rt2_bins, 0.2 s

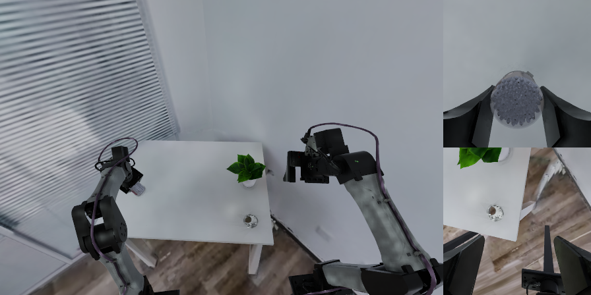R 282 -255 286, 60 17 -79, -1 -98 -21, 87. L 452 428 105, 40 35 -85, 79 -60 13, 52. Camera -100 33 867, 70 -4 -71, -9 -100 -3

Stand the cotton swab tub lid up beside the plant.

0 134 151 124 143 119 125 0 123 117 127 111 132 136 142
